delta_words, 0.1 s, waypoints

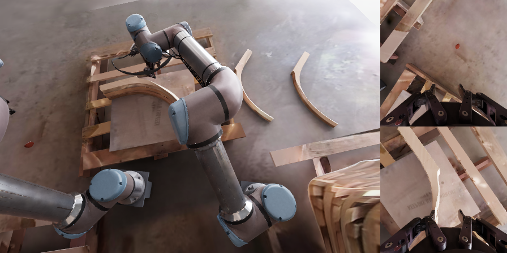R -227 754 660, 5 100 5, 38 -7 92, 66. L -883 654 394, -2 100 5, -68 -6 73, 67. Camera 1079, -5 92 39, 100 5 0

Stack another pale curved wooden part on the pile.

R right 107 down 9 away 32 cw 9 tipleft 1 close 1 L right 0 close 1
